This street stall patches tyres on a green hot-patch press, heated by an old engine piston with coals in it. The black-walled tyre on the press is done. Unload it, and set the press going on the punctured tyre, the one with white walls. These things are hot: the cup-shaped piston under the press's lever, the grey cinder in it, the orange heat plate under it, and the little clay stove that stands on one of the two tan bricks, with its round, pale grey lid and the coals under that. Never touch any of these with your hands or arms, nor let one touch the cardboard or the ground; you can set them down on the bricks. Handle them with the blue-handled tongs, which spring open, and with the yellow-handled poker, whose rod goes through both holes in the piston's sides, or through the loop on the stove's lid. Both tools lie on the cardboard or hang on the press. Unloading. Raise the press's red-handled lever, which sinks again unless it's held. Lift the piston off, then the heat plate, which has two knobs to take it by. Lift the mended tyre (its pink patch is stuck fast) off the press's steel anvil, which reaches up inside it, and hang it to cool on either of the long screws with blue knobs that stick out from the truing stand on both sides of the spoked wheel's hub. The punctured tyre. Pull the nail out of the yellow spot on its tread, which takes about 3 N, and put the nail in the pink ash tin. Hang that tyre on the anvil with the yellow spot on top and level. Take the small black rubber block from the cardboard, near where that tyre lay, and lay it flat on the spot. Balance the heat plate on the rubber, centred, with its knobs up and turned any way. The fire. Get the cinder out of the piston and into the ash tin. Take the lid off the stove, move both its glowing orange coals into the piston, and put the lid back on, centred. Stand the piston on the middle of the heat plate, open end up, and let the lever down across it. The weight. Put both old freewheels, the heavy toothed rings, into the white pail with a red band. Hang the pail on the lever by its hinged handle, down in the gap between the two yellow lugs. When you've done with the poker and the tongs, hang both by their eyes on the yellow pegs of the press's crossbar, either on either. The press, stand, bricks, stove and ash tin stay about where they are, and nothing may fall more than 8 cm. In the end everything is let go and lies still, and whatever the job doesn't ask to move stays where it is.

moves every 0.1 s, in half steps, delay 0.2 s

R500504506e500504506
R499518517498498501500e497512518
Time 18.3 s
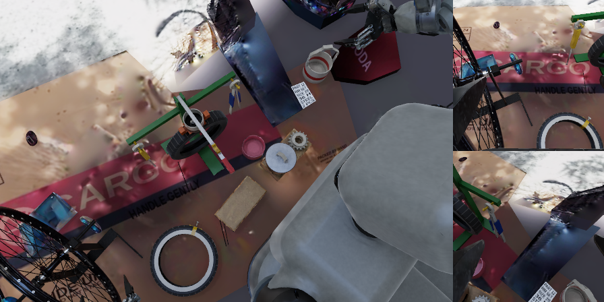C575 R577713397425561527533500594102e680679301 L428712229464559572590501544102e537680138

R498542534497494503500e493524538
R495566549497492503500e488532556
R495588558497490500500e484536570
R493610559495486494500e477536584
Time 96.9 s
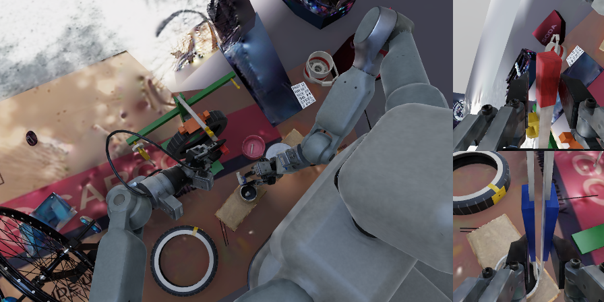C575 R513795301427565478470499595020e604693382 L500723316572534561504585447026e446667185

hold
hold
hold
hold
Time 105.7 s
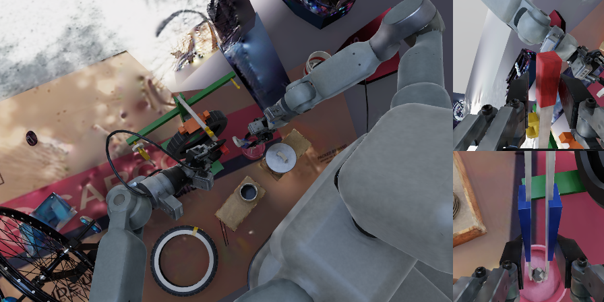C575 R518809338447580472452500588026e620686381 L500723316572534561504585447026e446667185

hold
R502500496
R502500496
R502500496
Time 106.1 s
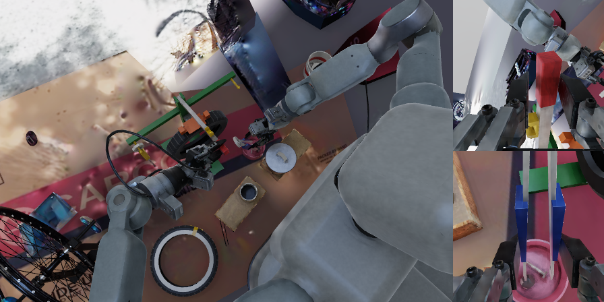C575 R519812339447581473453499588035e619687381 L500723316572534561504585447026e446667185

R498482494
R496464493
R486432493
R481408493
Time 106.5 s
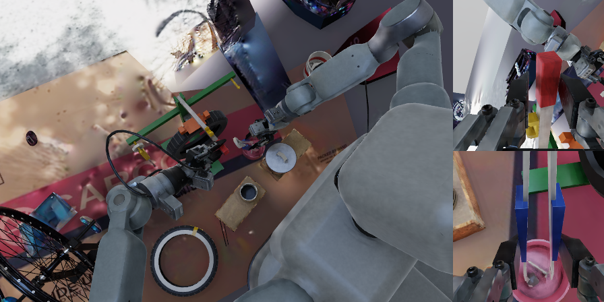C575 R519811338448581473453500588034e620686381 L500723316572534561504585447026e446667185

R481434493
R490474495
hold
hold
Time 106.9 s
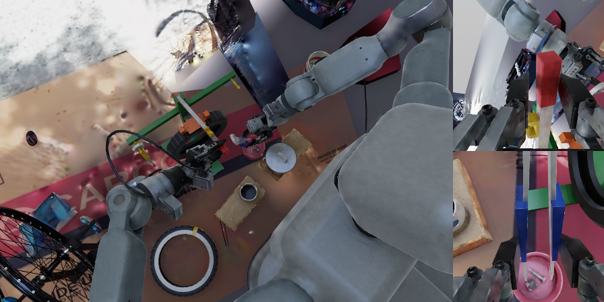C575 R516798337447580473453499588034e623681381 L500723316572534561504585447026e446667185

hold
R502486496499508498500
R499472493499516496500
R493448483496526493500
R489432475495534491500
R488426471496534493500
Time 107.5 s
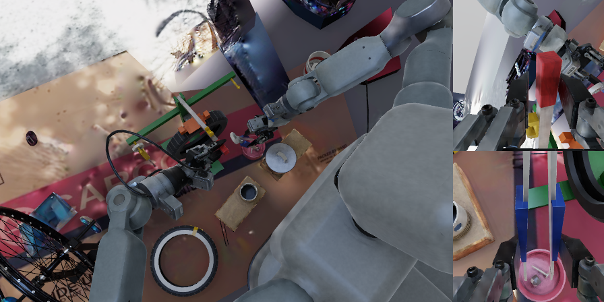C575 R517795337448582477462502592034e625680381 L500723316572534561504585447026e446667185

R489426470496534493500
R489426472496534493500
R488426471498534491500e470502511
R486426469498534491500e454502517
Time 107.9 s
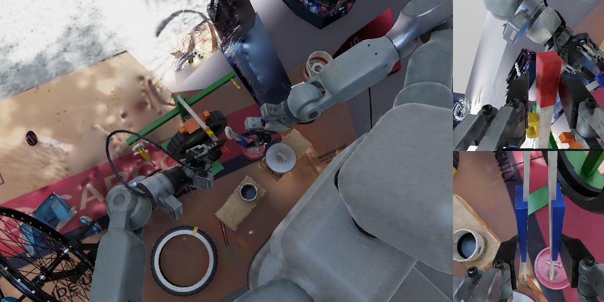C575 R516781333450586489489506599034e626680381 L500723316572534561504585447026e446667185

R485424471496532493500
R485424473496534493500
R482424476499536493500
R486452483500518497500
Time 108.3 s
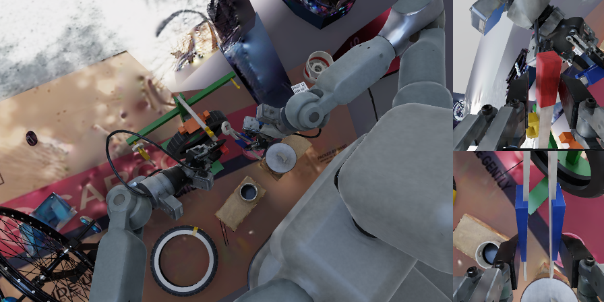C575 R515768328457590499517509598034e618681383 L500723316572534561504585447026e446667185

R485480492e480490507
R495496504e495488504
hold
hold
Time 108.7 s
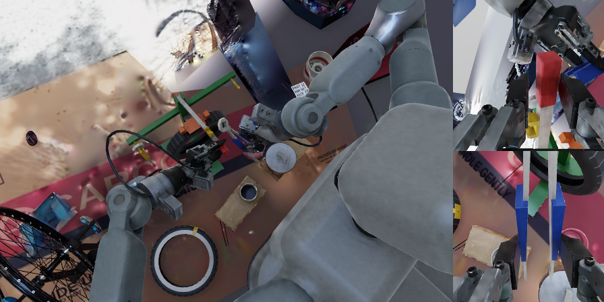C575 R513760325459591504529509595034e609683385 L500723316572534561504585447026e446667185

R508514512496510495500e503500500
R536546538493530483500e509502498
R572578564491552465500e513504497
R602592570489564454500e514504495
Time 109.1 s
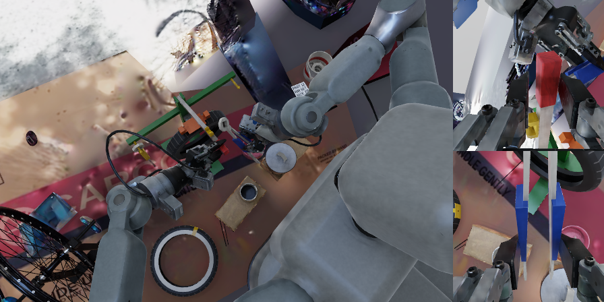C575 R515762326462593504534510593034e610682385 L500723316572534561504585447026e446667185

R604580561490560458500e517502495
R574552542495540470500e516500497
R534522518498516486500e506502498
R505506506
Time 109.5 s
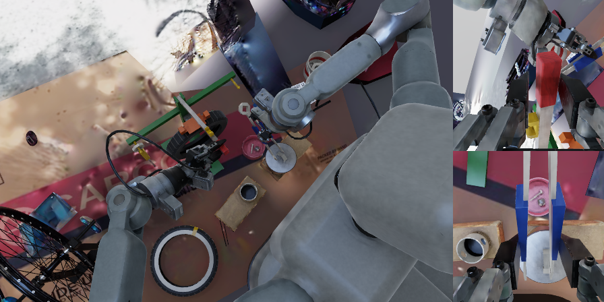C575 R534777338492600506570502572034e612683384 L500723316572534561504585447026e446667185

hold
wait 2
R501506502
R501510502
R501518502
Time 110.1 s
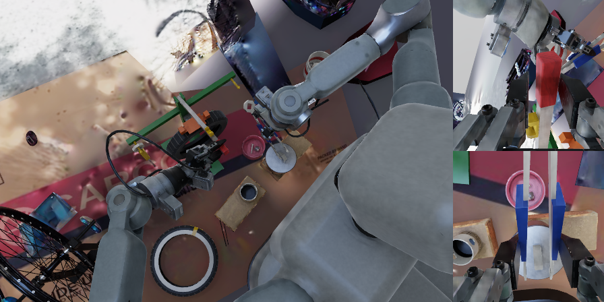C575 R536779339496600505573499569034e613683384 L500723316572534561504585447026e446667185

R500526500
R502530499e486494505
R503530500e484490506
R502516506503500500477
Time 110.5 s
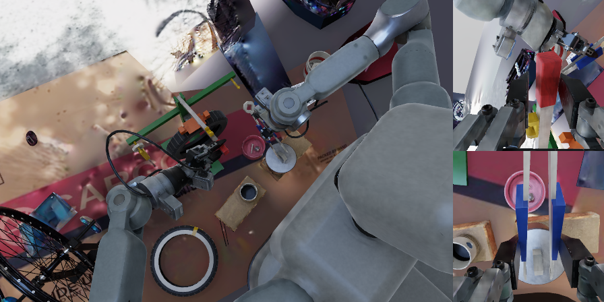C575 R536783339496600505573500569034e612684384 L500723316572534561504585447026e446667185

R500506503503500500477
R499500498500498500484
R500500500500498500489
R501500502500500500489
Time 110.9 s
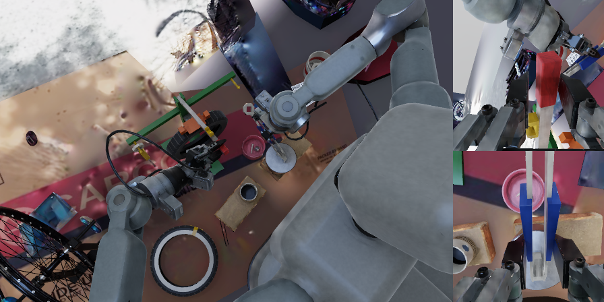C575 R536786339496600506573499569024e611683384 L500723316572534561504585447026e446667185

R500500500500500500489
R498474501
R498450501
R494462502
R496486501
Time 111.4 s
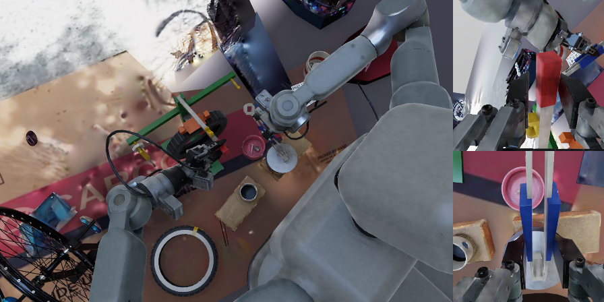C575 R537783339497600505573499569024e611682385 L500723316572534561504585447026e446667185

hold
hold
R506500513e517492498
R525502544501500502490e554478492
R550502578501500504490e598460481
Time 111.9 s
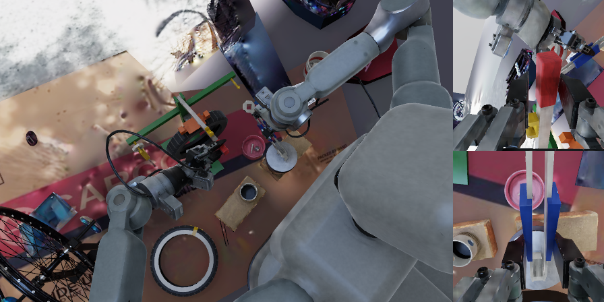C575 R537780340496600505573499569024e614680384 L500723316572534561504585447026e446667185

R579502593e623446467
R596500589e621442456
R592496568500504497490e599450456
R567498540e562468467
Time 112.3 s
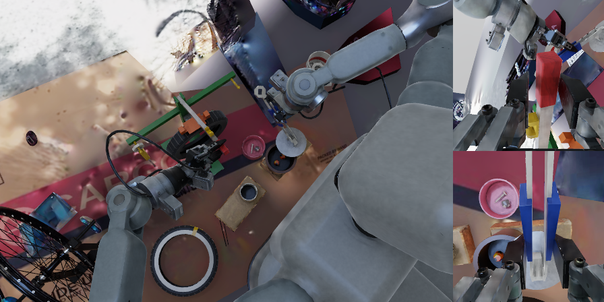C575 R548780355494600506572501570024e631672380 L500723316572534561504585447026e446667185

R526500514e524488487
R505500503
hold
hold
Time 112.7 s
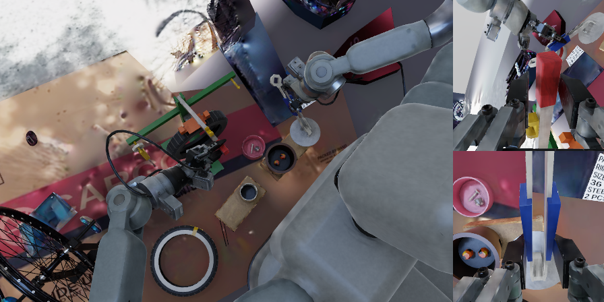C575 R559780362495600506573499568024e643666374 L500723316572534561504585447026e446667185

hold
R499520498
R497540497
R500562494
R500572494
R503564495
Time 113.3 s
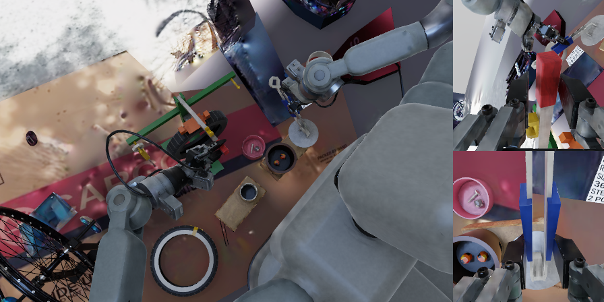C575 R558785362494600506573500569024e641668375 L500723316572534561504585447026e446667185

R503564495
R502570496
R503550495
R506532498
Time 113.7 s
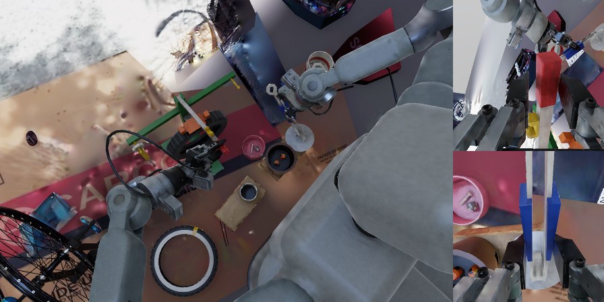C575 R557798361494600506573500569024e635673378 L500723316572534561504585447026e446667185

R500526500
R502518499500500497514
R502508499500500497509
R499502498500500500505
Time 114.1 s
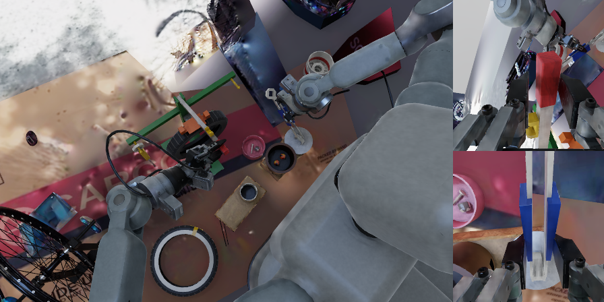C575 R558804361495600506573499569025e632676379 L500723316572534561504585447026e446667185

hold
hold
hold
R502486499
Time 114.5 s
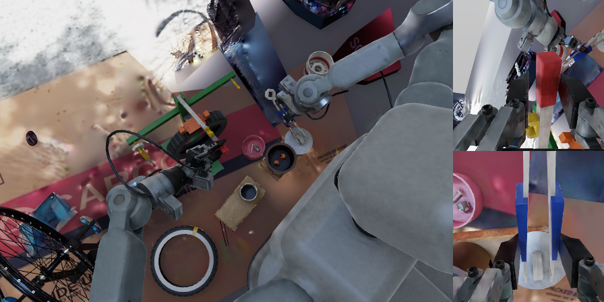C575 R558805361496600506573499569034e632676379 L500723316572534561504585447026e446667185

R502470499
R500438500
R493414501
R489404502
R490404501
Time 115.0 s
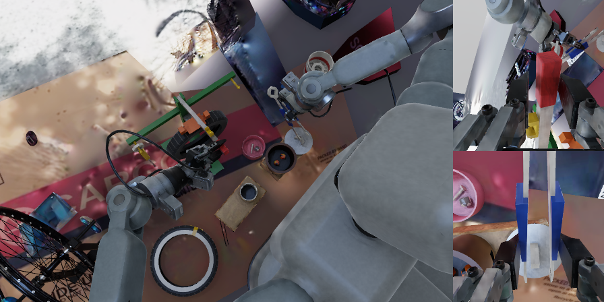C575 R559797361497600506573499568034e635673378 L500723316572534561504585447026e446667185

R491404502
R491404502
R490442504
R490480504
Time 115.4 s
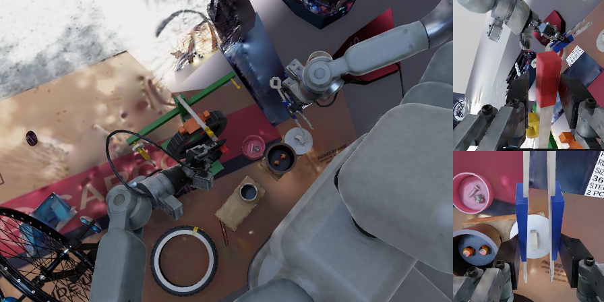C575 R559778360497600505573499568034e642667375 L500723316572534561504585447025e446667185

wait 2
Re500500500
R491500502503496503500e500502500
R481502503504494507500e500504500
R472504498502492511500e500506500
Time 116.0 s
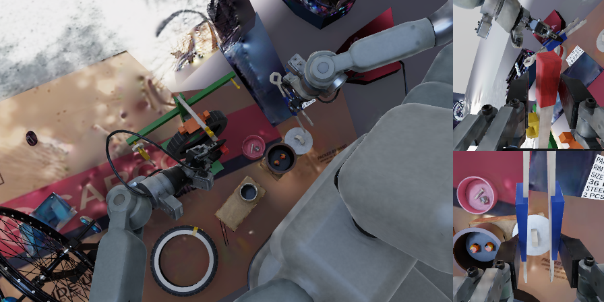C575 R558774361495600506573499569034e644665374 L500723316572534561504585447025e446667185

R465506499503488513500e498508501
R459506499505486514500e497512500
R452508494505484517500e497514500
R448506489504482520500e499514498
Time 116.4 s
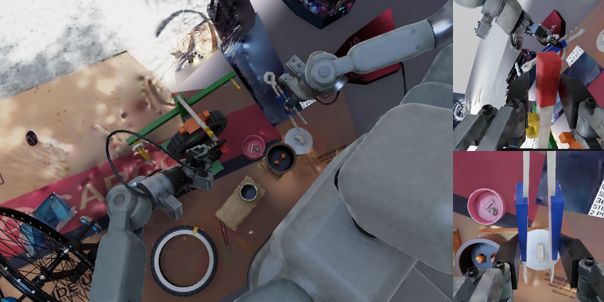C575 R551774362486599509568503574034e644666374 L500723316572534561504585447025e446667185

R449504484504478520500e500516497
R445502479506476522500e500518497
R445502471506474522500e502520496
R449500463504472523500e503520495
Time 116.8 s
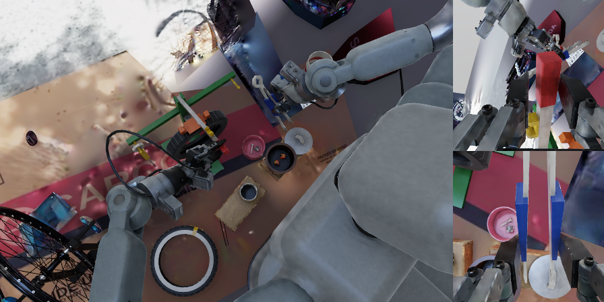C575 R540775361470595511555508583034e644669373 L500723316572534561504585447025e446667185

R450498456503470521500e505520493
R458498449503468519500e505520493
R464496444503466519500e508520491
R473498439505466517500e511520488
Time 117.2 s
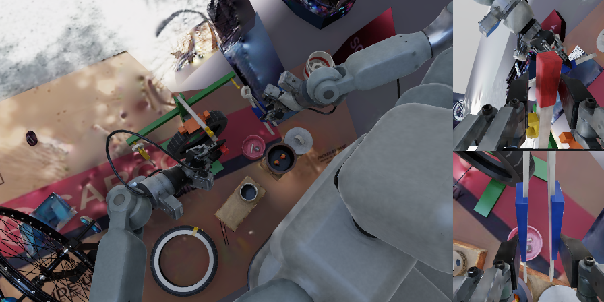C575 R529774354453588506534511594034e645672372 L500723316572534561504585447025e446667185

R483500435503466516500e511520488
R490502431502464514500e512516487
R499504435504464510500e512516487
R507508435504468507500e512516487
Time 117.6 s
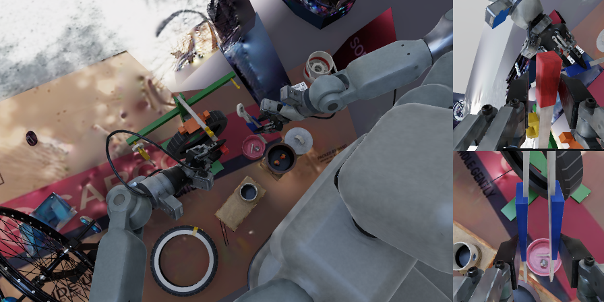C575 R523774342442581496506510599034e647676370 L500723316572534561504585447025e446667185

R514510440505468506500e514514485
R521510442504468505500e514512485
R525512446503472503500e514510485
R527514452504474502500e514508485
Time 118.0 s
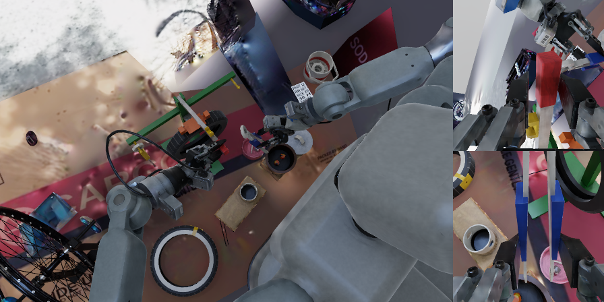C575 R525775330440578484480505598034e649679367 L500723316572534561504585447025e446667185

R528514457504476499500e512508487
R527512463504480499500e511506488
R525510470502482499500e509504489
R523510475502486499500e509502492
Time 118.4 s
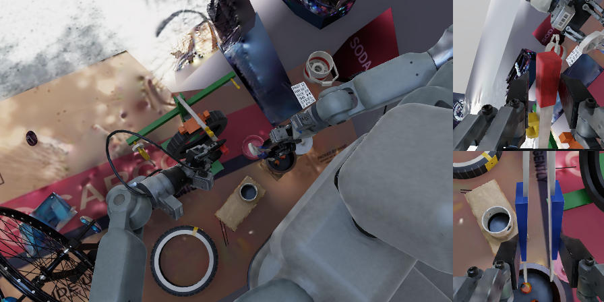C575 R531779321443579476462501592034e652680364 L500723316572534561504585447025e446667185

R515508487503492500500e506502495
R509504489500494500500e505502496
R502500493e502502499
hold
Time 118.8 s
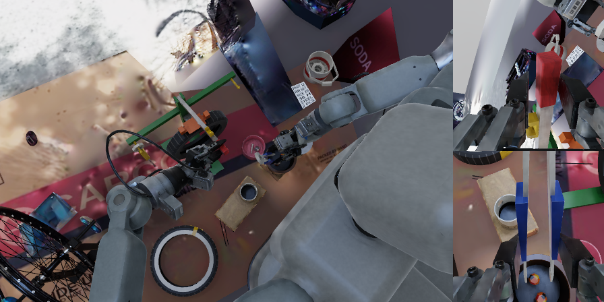C575 R535781317446580473453499588034e653681363 L500723316572534561504585447025e446667185

hold
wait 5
R500504500
R501508502498500501500
R503514500497502503494
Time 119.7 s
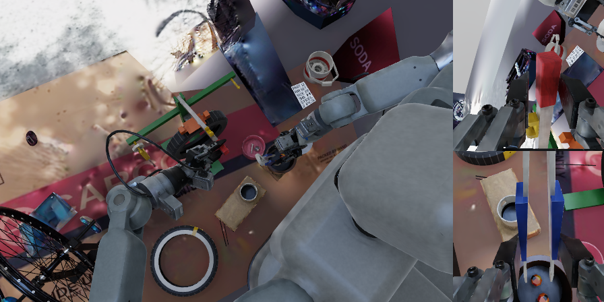C575 R535781317446580472453499588034e654681363 L500723316572534561504585447025e446667185

R504520499497502503494
R509526498497500503494
R508530501
R513536502
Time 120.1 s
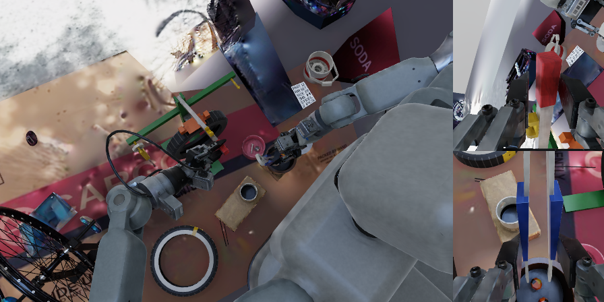C575 R535783317444577471453499588031e654682362 L500723316572534561504585447025e446667185

R511538501
R511540501
R511538501
R508524501499500498485
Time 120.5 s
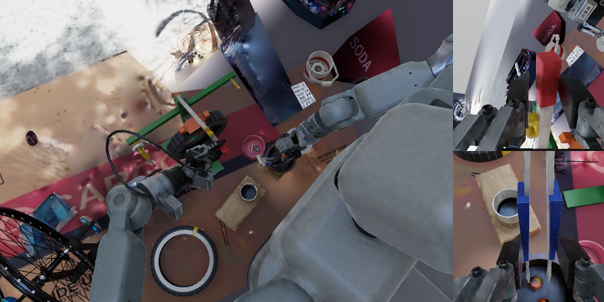C575 R536789317443577471453499588030e654685361 L500723316572534561504585447025e446667185

R506510500499500498485
R503502500500500500488
R504502499500500500488
R504502499500500500488
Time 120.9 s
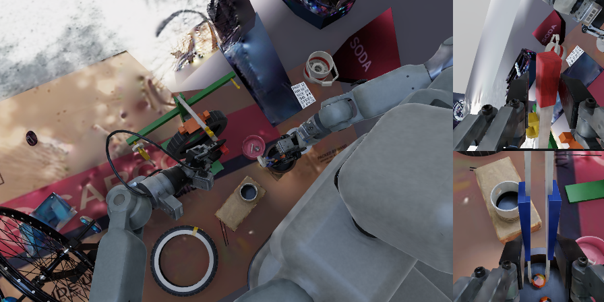C575 R537793318444577470453500588027e654687360 L500723316572534561504585447025e446667185

R500478497
R497454497
R489418494
R485396492
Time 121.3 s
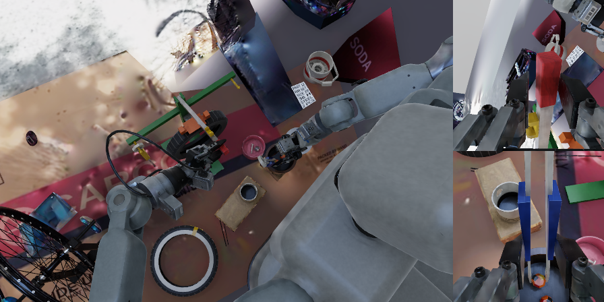C575 R537791317444577470453500588027e654685361 L500723316572534561504585447025e446667185

R486428493
R492474497
hold
hold
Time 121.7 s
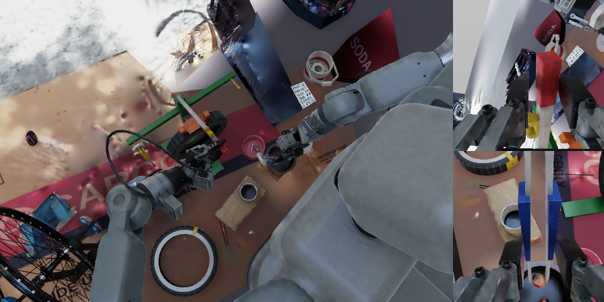C575 R535776316443577470453500588027e654677363 L500723316572534561504585447025e446667185

hold
R493500495498500501490e502512496
R470498475494498511490e504544480
R447500451486496523490e510584457
R436504439481496530490e516610427
R441514442483498529490e520620398
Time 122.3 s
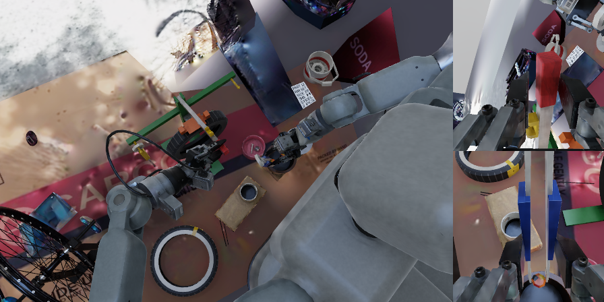C575 R530776312439572467451499587027e655683360 L500723316572534561504585447025e446667185

R455524449484502524490e523612374
R477534459486506520490e523590360
R496544469488508513490e522564361
R511548477491508505490e515540383
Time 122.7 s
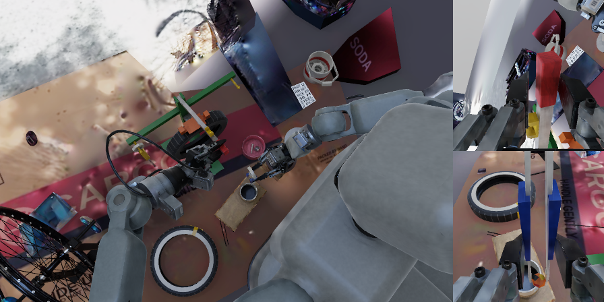C575 R518777300427553458449498586027e658705340 L500723316572534561504585447025e446667185

R512534487496506501490e509518425
R509516495e505504469
R503502500
hold
